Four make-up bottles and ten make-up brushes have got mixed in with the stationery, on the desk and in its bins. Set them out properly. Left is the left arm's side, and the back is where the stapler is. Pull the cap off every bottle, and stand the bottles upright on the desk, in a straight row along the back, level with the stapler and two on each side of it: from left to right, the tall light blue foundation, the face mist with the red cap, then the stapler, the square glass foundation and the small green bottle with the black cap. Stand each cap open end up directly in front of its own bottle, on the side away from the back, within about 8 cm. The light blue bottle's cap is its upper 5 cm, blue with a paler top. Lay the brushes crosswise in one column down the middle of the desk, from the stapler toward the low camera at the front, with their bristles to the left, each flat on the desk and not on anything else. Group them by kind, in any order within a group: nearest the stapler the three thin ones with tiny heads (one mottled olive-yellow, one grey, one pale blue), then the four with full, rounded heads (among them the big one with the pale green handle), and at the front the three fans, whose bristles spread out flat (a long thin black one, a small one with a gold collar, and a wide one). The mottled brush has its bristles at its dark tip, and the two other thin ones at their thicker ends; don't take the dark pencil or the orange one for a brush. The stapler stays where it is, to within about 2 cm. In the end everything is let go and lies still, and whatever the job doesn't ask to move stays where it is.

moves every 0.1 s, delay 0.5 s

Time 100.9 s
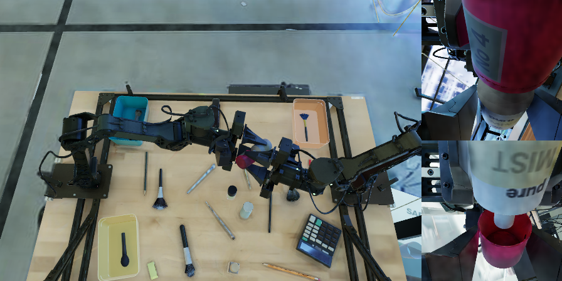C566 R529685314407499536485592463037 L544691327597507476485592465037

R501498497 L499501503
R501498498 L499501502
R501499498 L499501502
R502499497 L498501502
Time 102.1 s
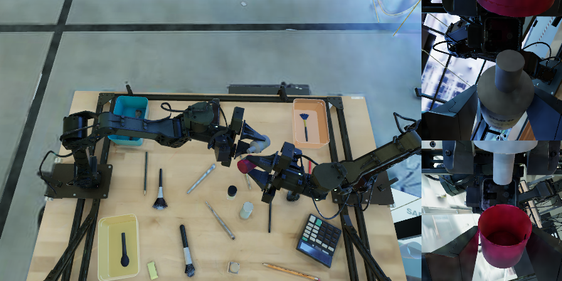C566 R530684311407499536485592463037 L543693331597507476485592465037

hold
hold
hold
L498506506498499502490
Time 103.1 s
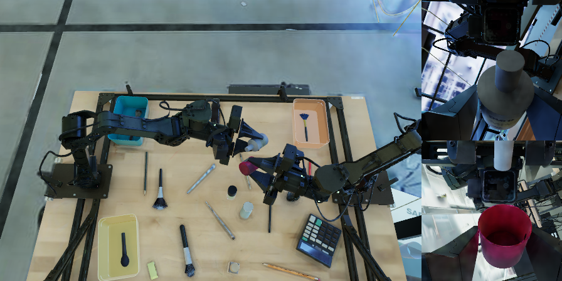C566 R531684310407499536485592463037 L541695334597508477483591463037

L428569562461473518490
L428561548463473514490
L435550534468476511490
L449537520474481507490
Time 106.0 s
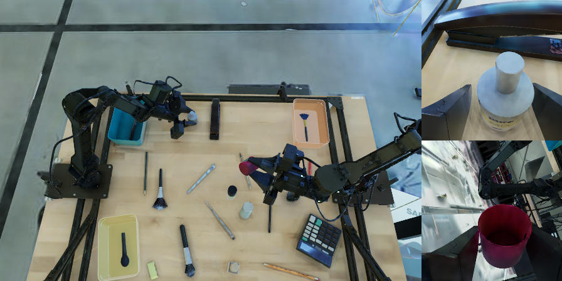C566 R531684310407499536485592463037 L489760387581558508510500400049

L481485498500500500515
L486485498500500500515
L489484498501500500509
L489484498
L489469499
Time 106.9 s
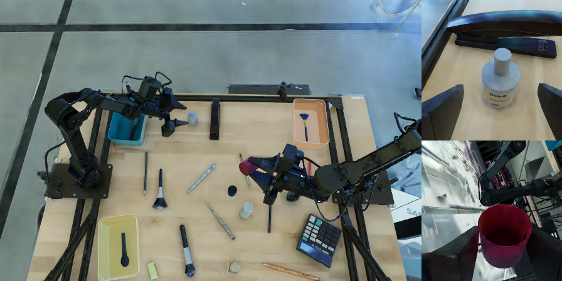C566 R531684310407499536485592463037 L481752386581558508510500400063

hold
hold
hold
R498500500501501499490
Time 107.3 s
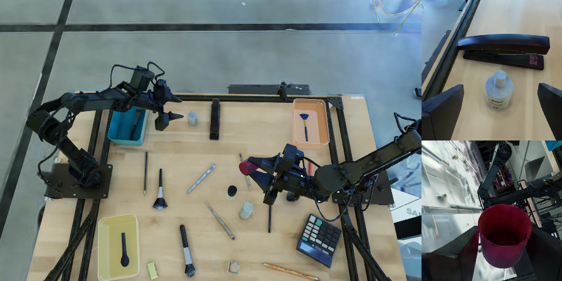C566 R531684310407499536485592463037 L479740386581558508510500400063

R492502502503502496490
R483504504507504493490
R474507508511506489490
R468510511514508485490
R462514515516509482490
R458521520518510479490
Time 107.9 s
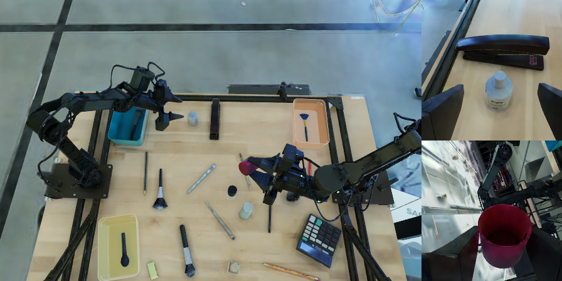C566 R530684310407500537485592464037 L479740386581558508510500400063

R455526524519510476490
R454532530520510474490
R455539535520510472490
R458545539520510469490
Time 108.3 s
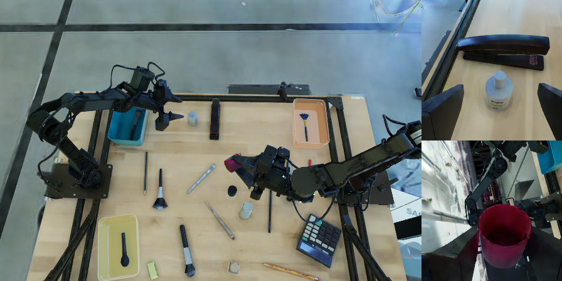C566 R520688314411509546500598480037 L479740386581558508510500400063

R463549543519509468490
R469553546517508467490
R475556547515507467490
R482556548513506468490
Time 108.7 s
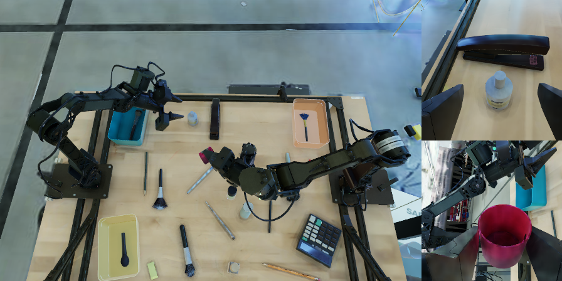C566 R502700325425524561533594503037 L479740386581558508510500400063

R489556547511505469490
R495552544509504471490
R500548539508504474490
R503542534506503478490
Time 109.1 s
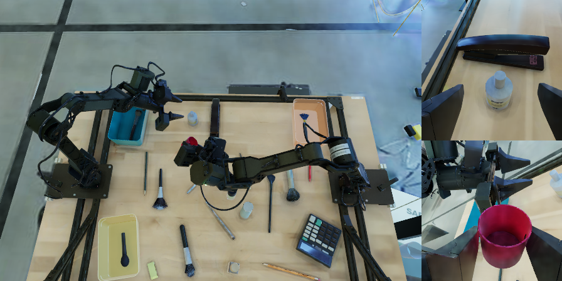C566 R490721343447537576572567518037 L479740386581558508510500400063

R505533527504502482490
R505525519503502487490
R503514511502501492490
R501505504500500497490
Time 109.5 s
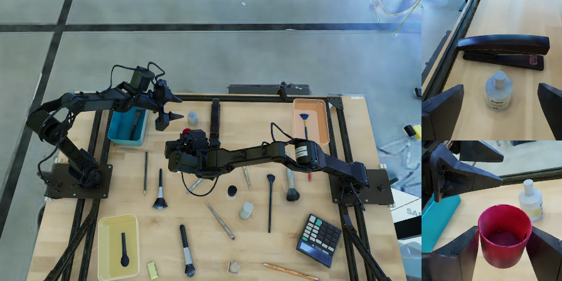C566 R487742362470544585594528519037 L479740386581558508510500400063

hold
hold
hold
hold
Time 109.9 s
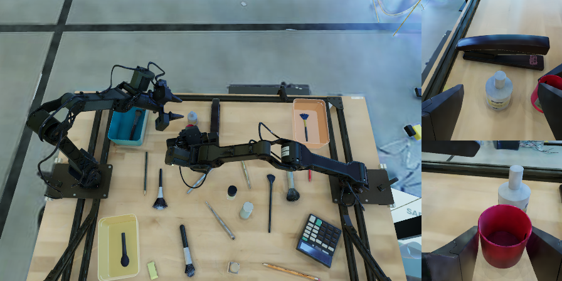C566 R490754372483545588598505517037 L479740386581558508510500400063

hold
hold
hold
hold
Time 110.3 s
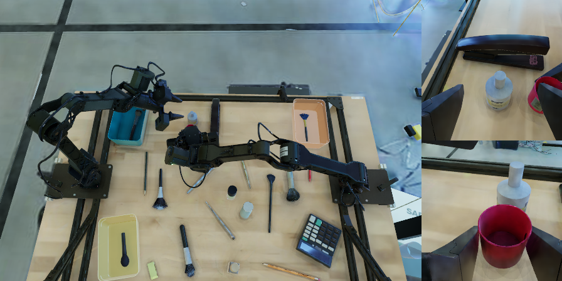C566 R490755372483546587598503517037 L479740386581558508510500400063

R500506500
R499512500
R500516500
R500512500
R500507500
R499506500
R499505500501500500514
R500503500501500500514
R500501500500500500513
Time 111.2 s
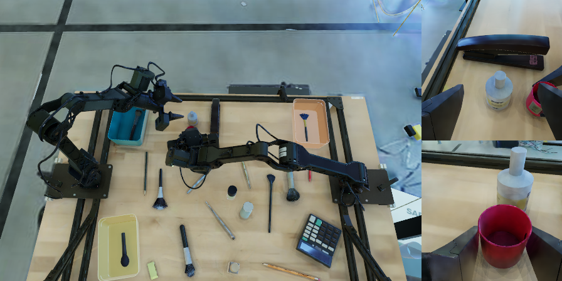C566 R490759372483546587598503517037 L479740386581558508510500400063

hold
hold
hold
hold
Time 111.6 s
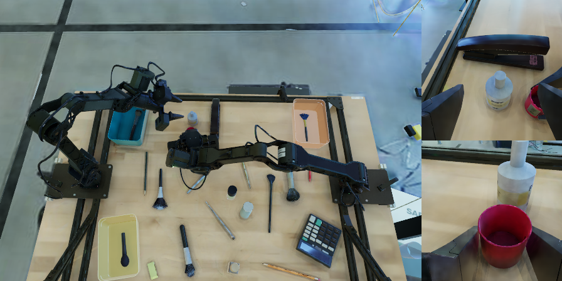C566 R490761372483545588598503517042 L479740386581558508510500400063

R502499496
R502497492
R503495490
R502494491
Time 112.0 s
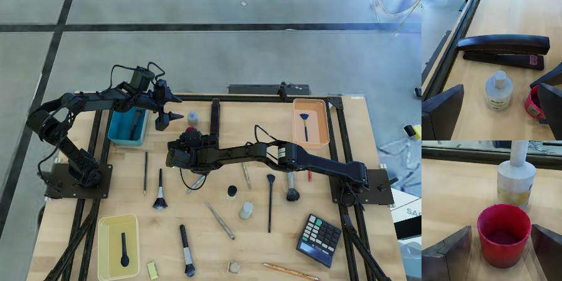C566 R490761372483545588598503517050 L479740386581558508510500400063

R502495492
R501497494
R501494494500501500513
R502491492500501500513
R502490493500500500508
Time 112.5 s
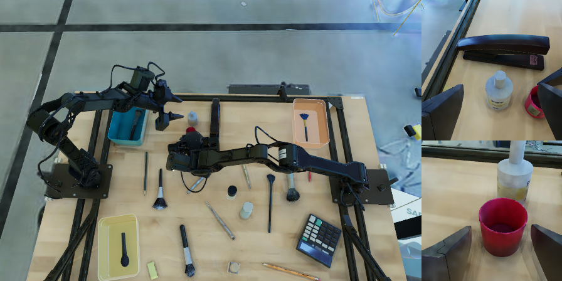C566 R490760369483545587598503518050 L479740386581558508510500400063

R502491492
R502489491
R502490492
R501495496
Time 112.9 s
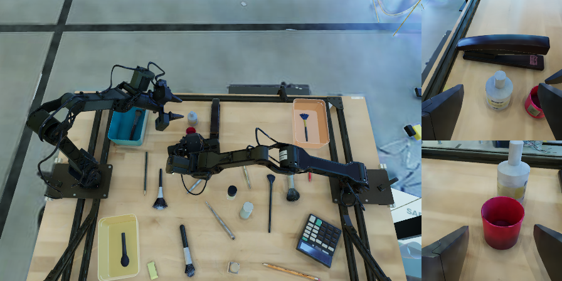C566 R491758367484545588599503517058 L479740386581558508510500400063

R500498499
hold
hold
hold
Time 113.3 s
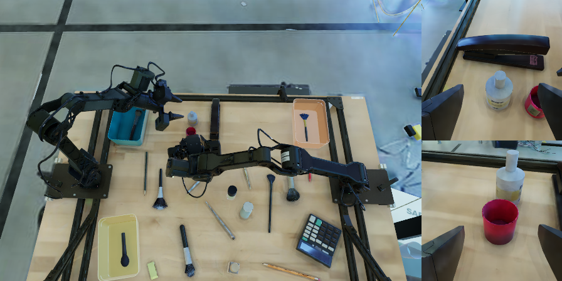C566 R492754363483546587598503517062 L479740386581558508510500400063

hold
hold
hold
hold
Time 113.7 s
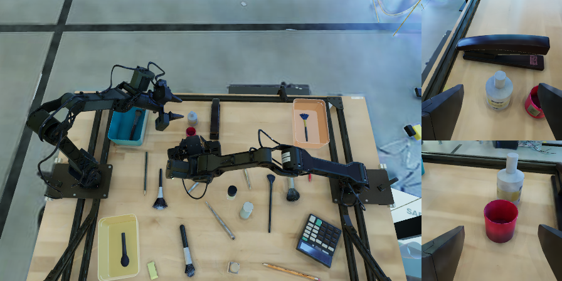C566 R492753362483545587598503517062 L479740386581558508510500400063

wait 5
R501499499499499499500
R503495497497496496500
R507492495494492491500
R511488492491487488500
R517486489489483485500
R523485484488478483500
R529484481488475483500
R535485476488472484500
R539486474488470486500
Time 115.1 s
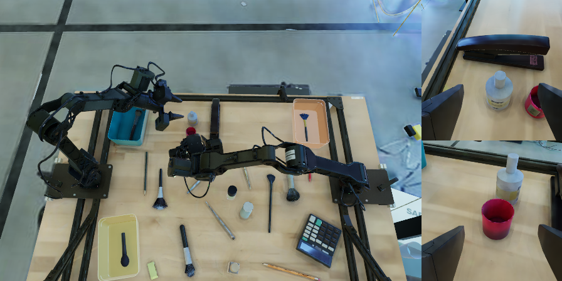C566 R494751361481552583597497524062 L479740386581558508510500400063

R543489471489469488500
R544492471490469490500
R543494471491471492500
R540496474492474494500
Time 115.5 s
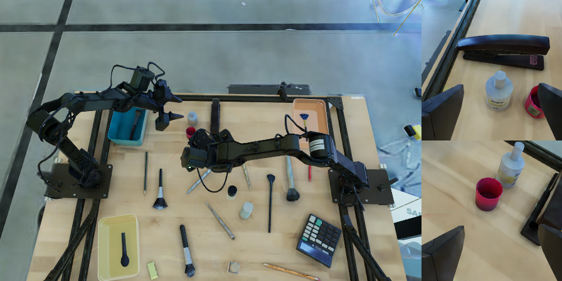C566 R503744355472571565583484554062 L479740386581558508510500400063

R534498477494478497500
R526500482496483498500
R516500490498490499500
R506499496499496500500
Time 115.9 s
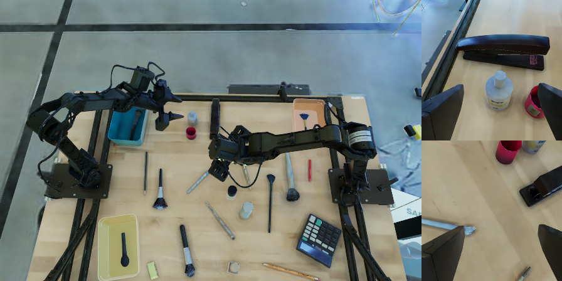C566 R520738344462585537550485585062 L479740386581558508510500400063

hold
hold
hold
hold
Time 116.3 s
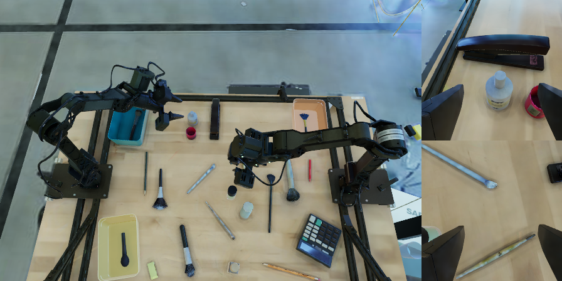C566 R531737336458589519524491597062 L479740386581558508510500400063

R500502499499499500500
R499505497498495501500
R499510494496490502500
R498513491493485504500
R498514489492481506500
R499514487492478508500
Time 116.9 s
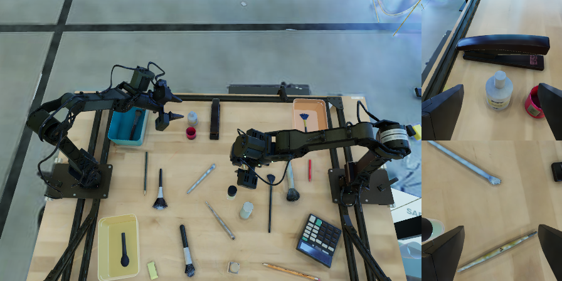C566 R532737336458589517522492597062 L479740386581558508510500400063

R500511486492477510500
R502509484493475513500
R505506484494475515500
R507503486495476517500
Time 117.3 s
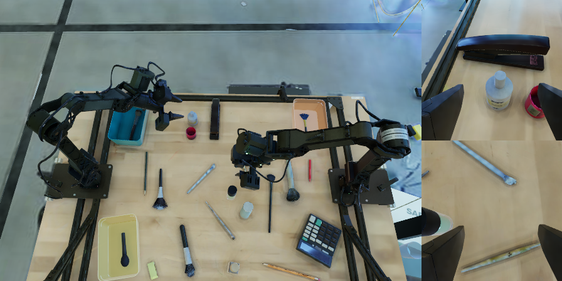C566 R531742333452588504508500600062 L479740386581558508510500400063

R509499487496478517500
R510497489497481517500
R510497490498485515500
R508497493499489512500
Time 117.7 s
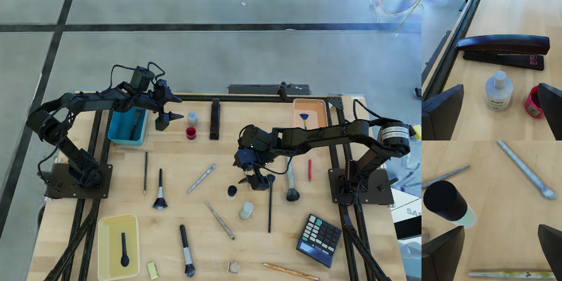C566 R531746328442578477475509596062 L479740386581558508510500400063

R505498496500493507500
R503499498500497502500
hold
hold
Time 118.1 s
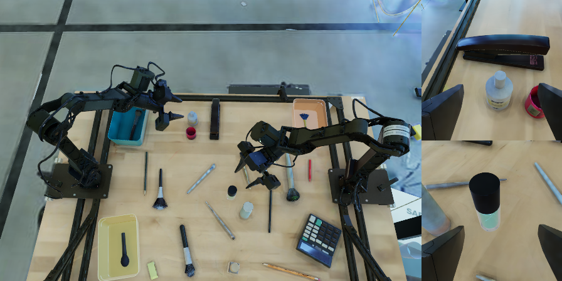C566 R534746323435562456447505585062 L479740386581558508510500400063

hold
hold
hold
R496504497
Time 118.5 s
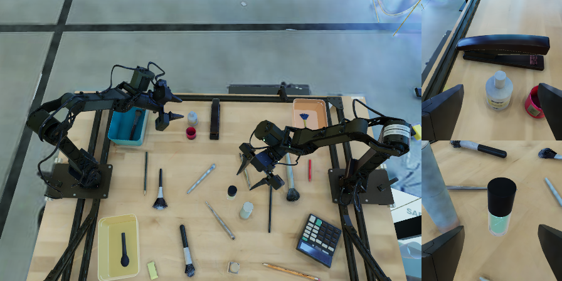C566 R535745321434556450440501580062 L479740386581558508510500400063

R492508495
R491511494
R491510494
R494506496
R494506496
R493509495
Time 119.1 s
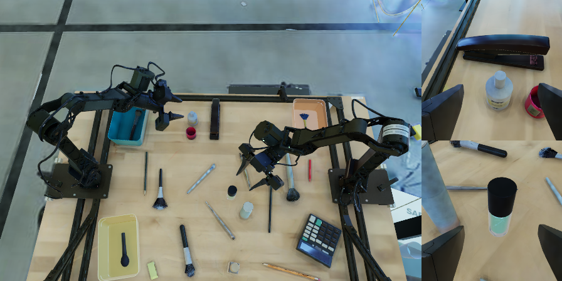C566 R534746320434556450440501580062 L479740386581558508510500400063

R491511494
R491510494
R495506496
R495507496
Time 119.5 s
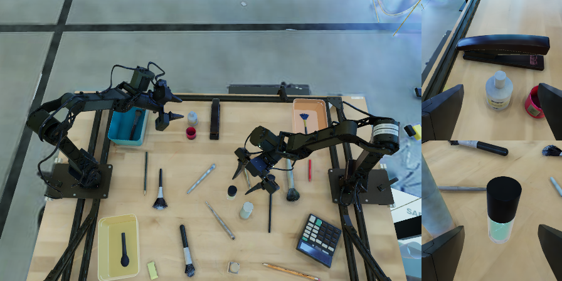C566 R531749318434556450440501580062 L479740386581558508510500400063

R493509494
R491510493
R492509495
R494507496
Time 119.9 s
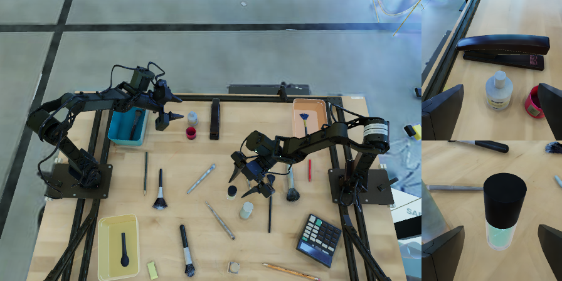C566 R528753316434556450440501580062 L479740386581558508510500400063

R495505497
R495505497
R497504498500500500460
R499502500499501500460
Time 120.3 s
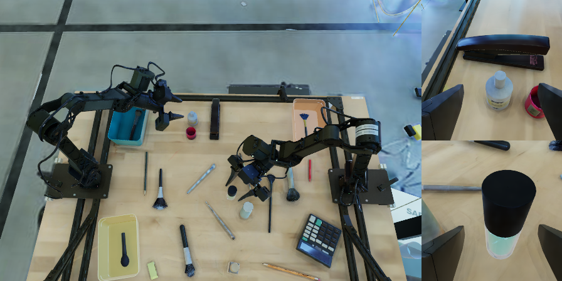C566 R525756314434556450440501580062 L479740386581558508510500400063

R500501500500501500460
R501501501500500500469
R501501500500500500472
R500501501500500500472
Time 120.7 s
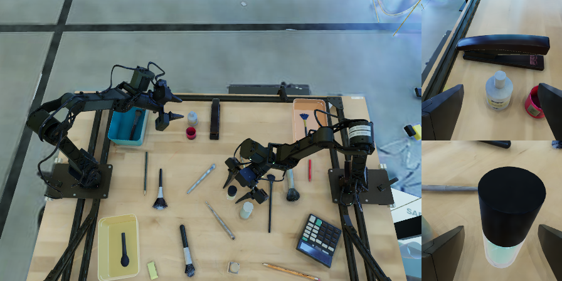C566 R523758313434556450440501580056 L479740386581558508510500400063

R500501500500500500472
R500494500
R501489500
R500485500
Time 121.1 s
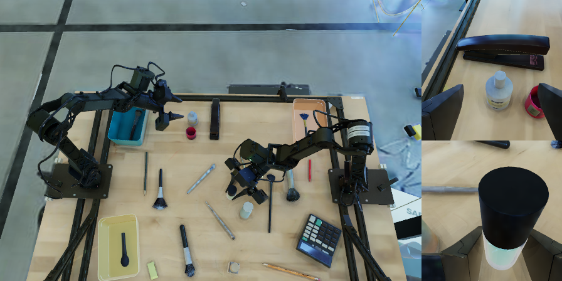C566 R523758313434556450440501580029 L479740386581558508510500400063

R500485501
R500485500
R500485500
R500491500
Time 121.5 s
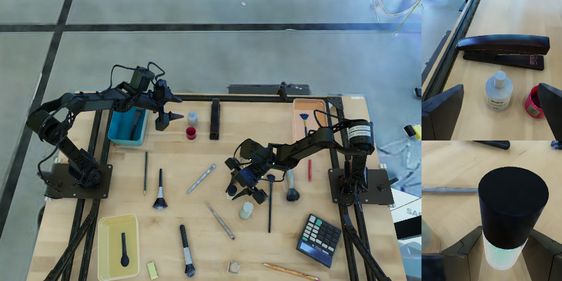C566 R523757313434556450440501580029 L479740386581558508510500400063

R500497501
hold
hold
hold
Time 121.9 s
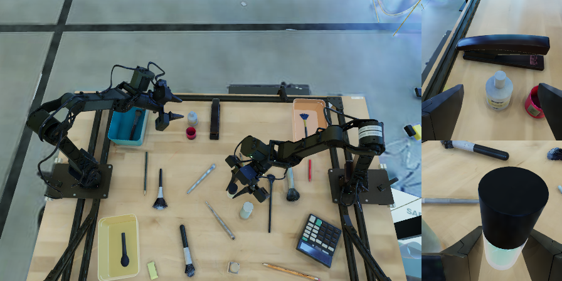C566 R523751313434556450440501580029 L479740386581558508510500400063

R492486516504503508490
R477450556516510526490
R473405602532519544490
R485429574524514531490
R502418578528518531490
R518403585534522533490
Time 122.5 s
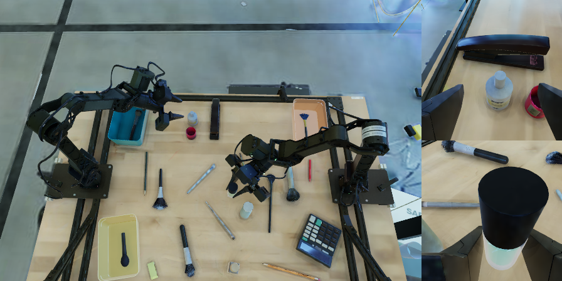C566 R523749313433555450441500580029 L479740386581558508510500400063

R524411577532522529490
R514459532515510512490
R503494504502501502490
hold
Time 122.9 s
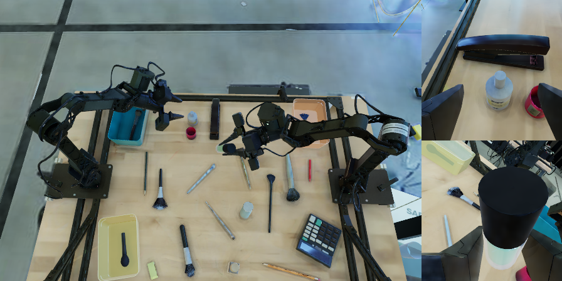C566 R516721343407531481467451581029 L479740386581558508510500400063

hold
hold
hold
L500500500482488498494
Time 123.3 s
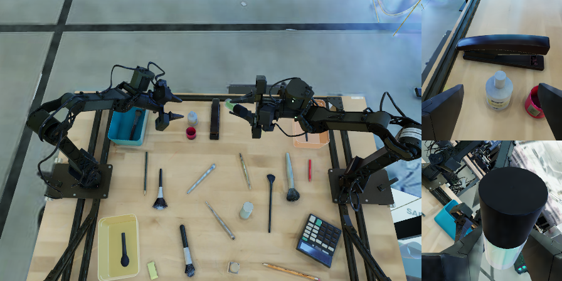C566 R523694366400504507501422563029 L479740386581558508510500400063

L500500500465476495494
L500500500456470493495
L500500500457470493500
L500500500457471493500
L500501500457470494500
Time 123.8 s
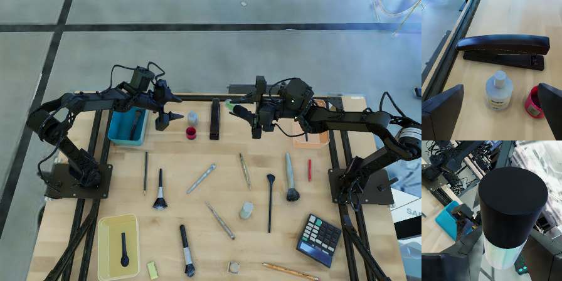C566 R523694365400504507501422563029 L479740386581558508512498401062

L499500500457470494500
L500500500457470493500
L500500500456470493500
L500500500457471493500
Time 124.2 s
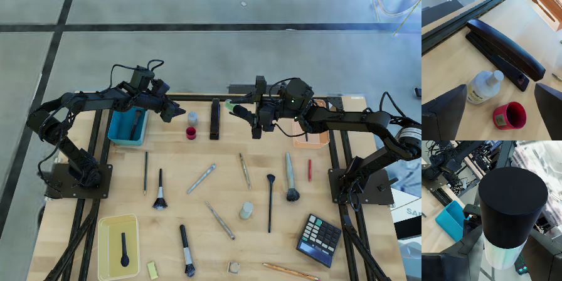C566 R523694365400504507501422563029 L479740385582557509546445430058

L500500500457471493500
L500500500457470493500
L500500500474482496500
L500500500491494499500
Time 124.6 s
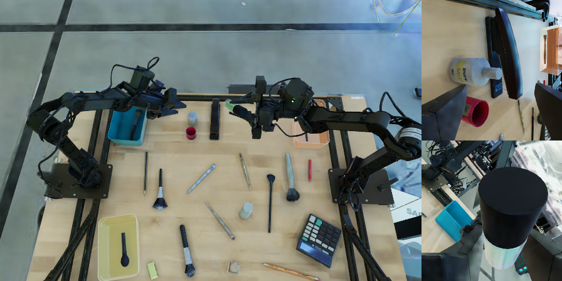C566 R523694365400504507501422563029 L479739385582557510557418497057

hold
hold
hold
L507495499501500499500
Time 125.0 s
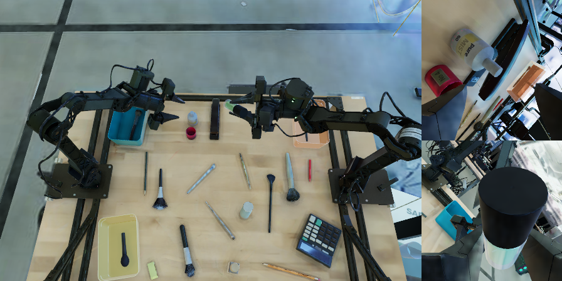C566 R523694365400504507501422563029 L480739385582556511539432562057

L524481495504500495500
L545460486507501488500
L561439474507502481500
L567424459505503475500
L562415445502505472500
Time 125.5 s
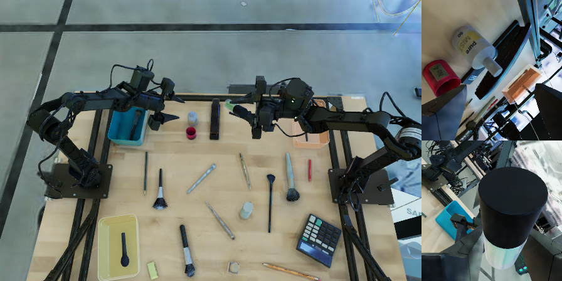C566 R523694365400504507501422563029 L480738385582556511538433564057

L549416440498506471500
L531431447495506476500
L516455465496504484500
L506482485498502493500
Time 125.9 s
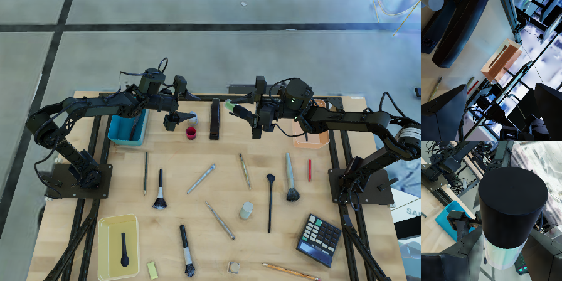C566 R523694365400504507501422563029 L499721377591539513525423558057

L501496497
hold
hold
hold
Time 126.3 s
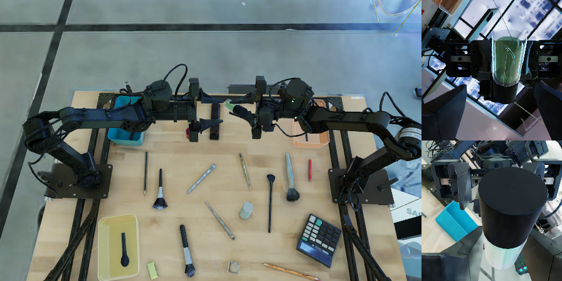C566 R523694365400504507501422563029 L516692356600505505501420560057

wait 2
L506501501
L512502502
L514502502500500501500
L513502502
L513500502
L515500501
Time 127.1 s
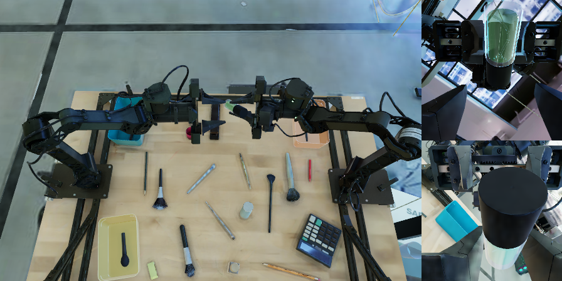C566 R523694365400504507501422563029 L517689354600502504499420560057

L515500501
L514501501
L513501501
L510499501
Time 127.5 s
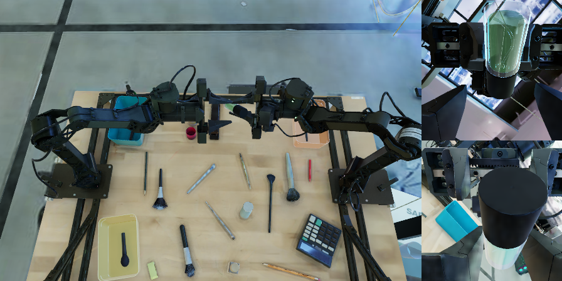C566 R523694365400504507501422563029 L522690355600503504500421561057

L507499501
L504501500500500500460
L501500500500500500460
L500500500500500500460
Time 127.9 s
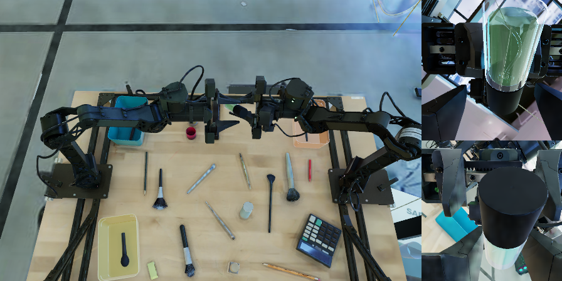C566 R523694365400504507501422563029 L528690355600503504500421561057

L500500500500500500472
L500500500500500500472
L500500500500500500472
hold
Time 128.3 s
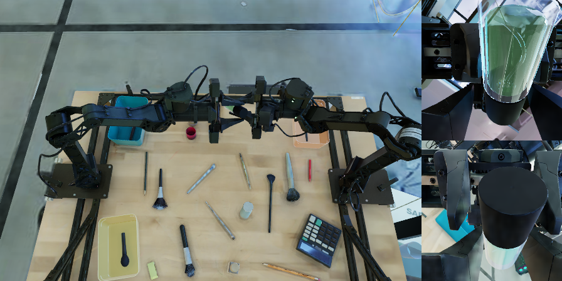C566 R523694365400504507501422563029 L530690355600503504500421561037

R500500501 L500499499
R497503503 L502497497
R496504506 L504495495
R496503505 L504495495
R496504504 L504496494
R496505504 L503496495
R497504505 L504496494
